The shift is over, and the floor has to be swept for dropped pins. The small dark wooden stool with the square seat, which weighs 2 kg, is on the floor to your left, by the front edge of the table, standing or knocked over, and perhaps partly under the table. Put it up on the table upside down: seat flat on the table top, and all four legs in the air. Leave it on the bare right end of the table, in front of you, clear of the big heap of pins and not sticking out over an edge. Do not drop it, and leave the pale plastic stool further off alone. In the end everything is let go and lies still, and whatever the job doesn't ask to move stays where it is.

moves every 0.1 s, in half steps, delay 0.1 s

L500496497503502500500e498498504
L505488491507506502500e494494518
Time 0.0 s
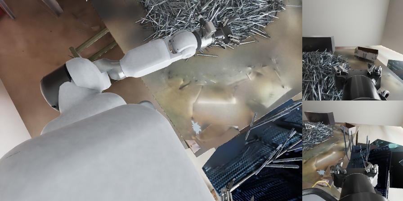C580 R586719212555558560573501432088e462666129 L599720369589527537538498408088e448714311

L509476480514514501500e486486537
L513466466521522504500e480476555
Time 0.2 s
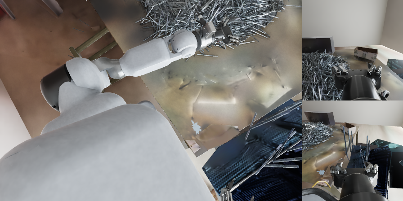C580 R586719212555558560573501432088e462666129 L600718367590526534534502406088e446712315

L512464454529528507500e475466570
L506468441534532511500e469456582
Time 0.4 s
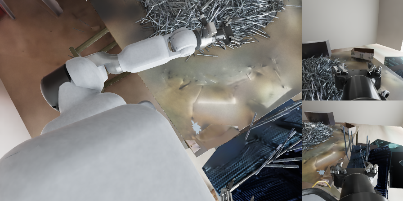C580 R586719212555558560573501432088e462666129 L601715364592526529528509404088e445710320

L495480431537538514500e464442592
L482500424538542518500e458428597
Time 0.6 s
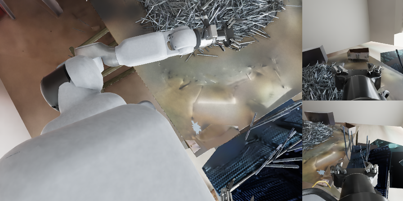C580 R586719212555558560573501432088e462666129 L601713358594526521515522404088e441705328

L460520426540542524500e455412599
L436544428541544528500e449396596
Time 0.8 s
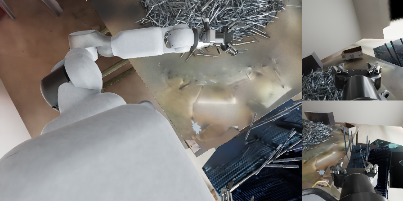C580 R586719212555558560573501432088e462666129 L597715349594533509495539408088e435695340

L411566439539546535500e447382590
L382588457537542542500e445370578
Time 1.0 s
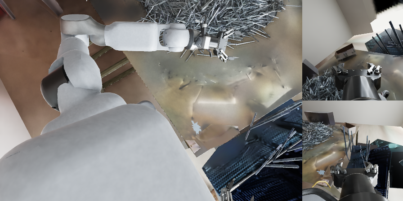C580 R586719212555558560573501432088e462666129 L589721343590544499475550417088e430683350

L353594478535538543500e442360565
L321600496532536549500e441350551
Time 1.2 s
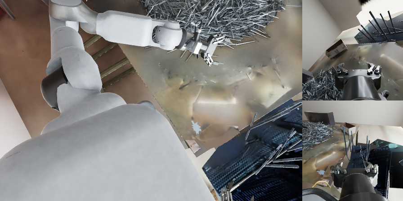C580 R586719212555558560573501432088e462666129 L578728341584554495461554425088e426673355

L294598516529530554500e441344535
L276584533524522555500e443346516
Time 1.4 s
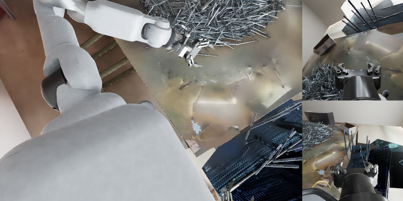C580 R586719212555558560573501432088e462666129 L559739341572569492443553437088e420658360

L261566540519516554500e445348499
L254546544516512554500e448352483
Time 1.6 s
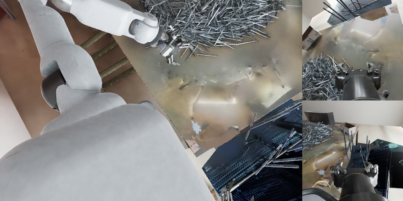C580 R586719212555558560573501432088e462666129 L536747345556582494429545446088e414642361

L254526541512506552500e452362470
L262506532508500548500e457372457
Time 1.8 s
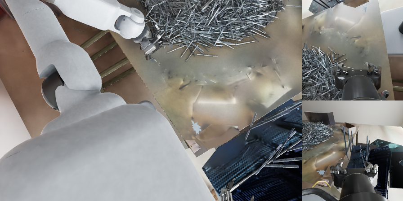C580 R586719212555558560573501432088e462666129 L510751350539592497419533451088e409627359

L275492522505496545500e462384451
L295482508503494542500e467400447
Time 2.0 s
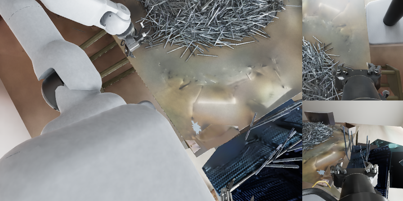C580 R586719212555558560573501432088e462666129 L486751354523597500415520451088e405614354

L325474501502492534500e474416446
L354472493502490527500e479430450
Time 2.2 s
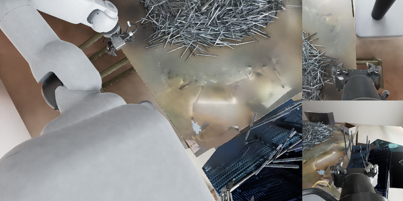C580 R586719212555558560573501432088e462666129 L466749355509600501414508449088e402605349

L385474488499492521500e483444457
L419480489499494514500e488462466
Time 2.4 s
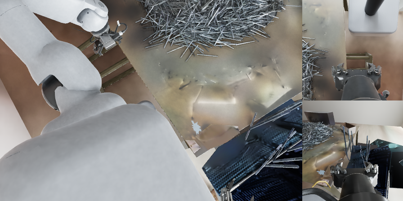C580 R586719212555558560573501432088e462666129 L452747354500600502416501446088e400598344

L454488494499496508500e494478479
L482494494e498492491
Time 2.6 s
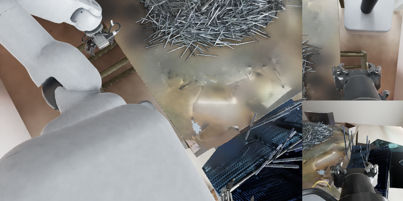C580 R586719212555558560573501432088e462666129 L445745353495600501417497445088e399595341

L497498497
hold
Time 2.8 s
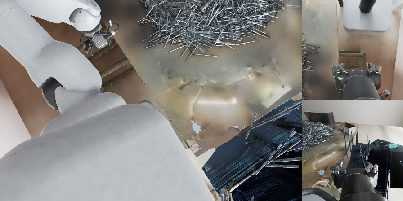C580 R586719212555558560573501432088e462666129 L444744353494600501417496445088e398594341

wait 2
L484522505
L469542513503502497500
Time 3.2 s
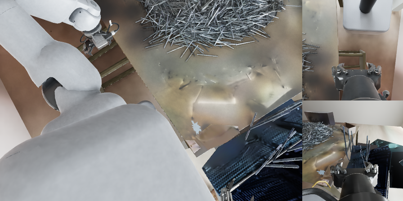C580 R586719212555558560573501432088e462666129 L444746353495600502417497445088e399595341

L455556511
L448560503
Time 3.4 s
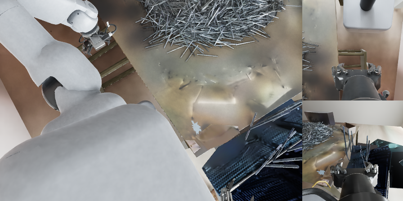C580 R586719212555558560573501432088e462666129 L440751355496600503416499445088e399596343

L448562503500498503500
L466538502
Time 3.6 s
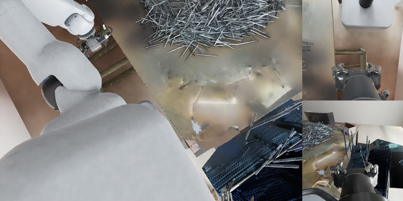C580 R586719212555558560573501432088e462666129 L435757356496600503416498445088e400599346

L467538504
L462550508501500502500
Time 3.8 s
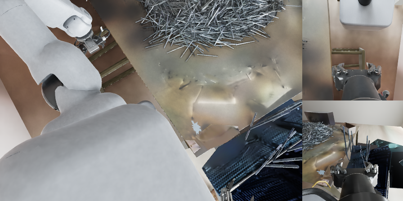C580 R586719212555558560573501432088e462666129 L433760356496600503417499445088e401602348

L450562505
L466538502
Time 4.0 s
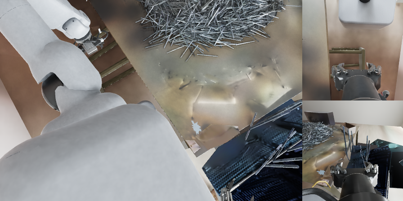C580 R586719212555558560573501432088e462666129 L429766357495600504417498445088e402605350

L467540504503500503500
L464552506
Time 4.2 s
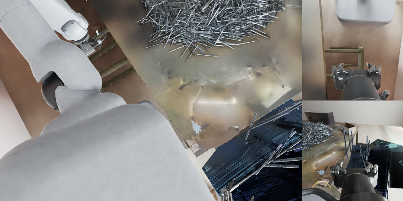C580 R586719212555558560573501432088e462666129 L427769357495600504417498445088e403607351

L451562504
L467538504
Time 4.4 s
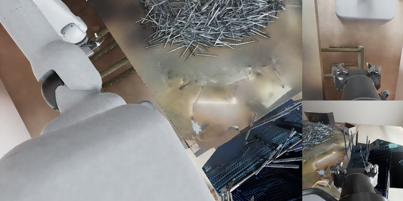C580 R586719212555558560573501432088e462666129 L424774358495600505417499445088e404611353

L467538504501498502500
L465552505
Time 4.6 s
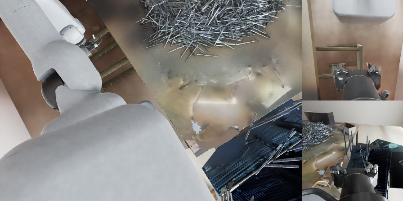C580 R586719212555558560573501432088e462666129 L421779359495600506417499444088e405615355

L451564504503500503500
L467540504
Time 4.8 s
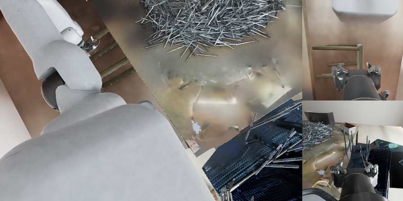C580 R586719212555558560573501432088e462666129 L417785359495600507417499444088e407620357

L468538503
L465552508
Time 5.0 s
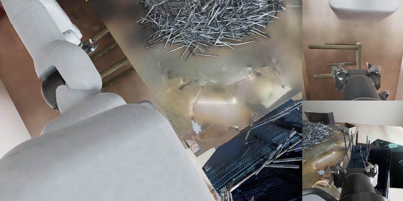C580 R586719212555558560573501432088e462666129 L415788359494600507417499444088e408623358

L457564507501498502500
L468540505
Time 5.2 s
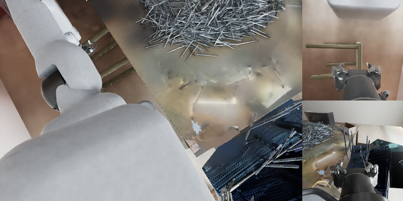C580 R586719212555558560573501432088e462666129 L411795361495600508417500444088e409629359

L470540504
L469554507501500502500
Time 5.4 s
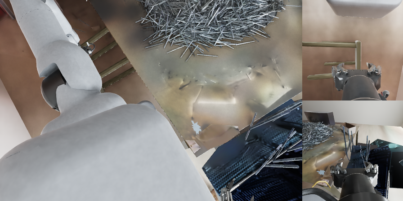C580 R586719212555558560573501432088e462666129 L409798361494600508417500444088e410632360

L461566506503500503500
L473540504
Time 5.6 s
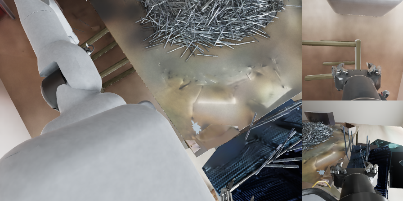C580 R586719212555558560573501432088e462666129 L406803362494599508418500443088e412637361

L473542504
L471558508504500502500
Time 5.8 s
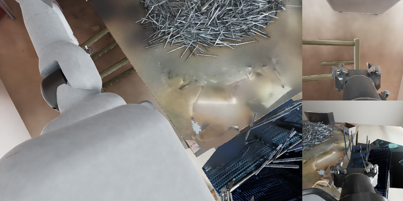C580 R586719212555558560573501432088e462666129 L404808362493599509418500443088e413643361

L468564505
L475542505
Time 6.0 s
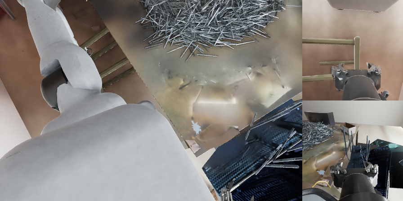C580 R586719212555558560573501432088e462666129 L401815362493599510418500443088e415650360

L481534508
L487534506
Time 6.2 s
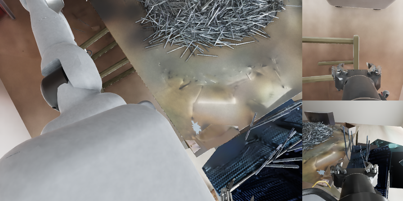C580 R586719212555558560573501432088e462666129 L400818363493599510417500444088e416653360

L488534502501500502500
L490528503
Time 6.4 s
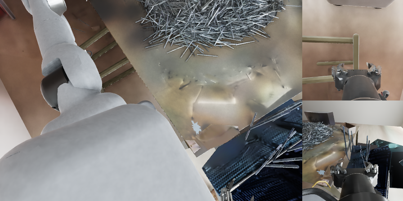C580 R586719212555558560573501432088e462666129 L399822364492599511418500443088e417657359

L491522502
L494518502
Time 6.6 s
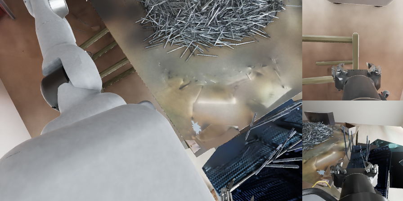C580 R586719212555558560573501432088e462666129 L398824364492599511417500444088e417659358

L495516504
L498516501
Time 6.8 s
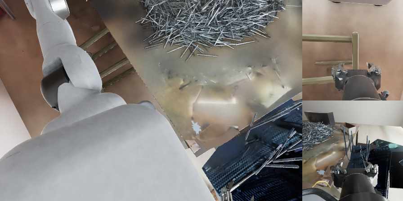C580 R586719212555558560573501432088e462666129 L397826364492599511417500444088e418661358

L497516503503498500500
L497516500
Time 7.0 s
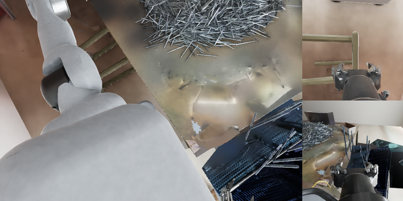C580 R586719212555558560573501432088e462666129 L397827365492599512418500443088e418663357

L497510500
hold
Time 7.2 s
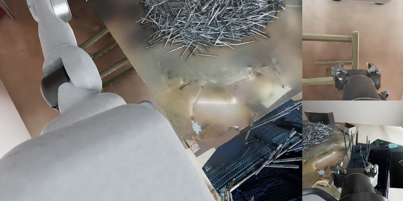C580 R586719212555558560573501432088e462666129 L397828364492599512418500443088e418664357

hold
hold
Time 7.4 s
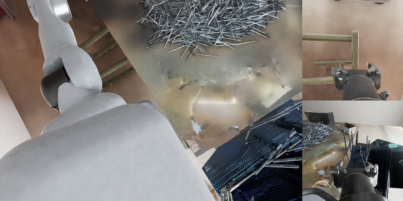C580 R586719212555558560573501432088e462666129 L397828365492599512418500443088e418664357

hold
L500526503496500498500
L497550505493500495500
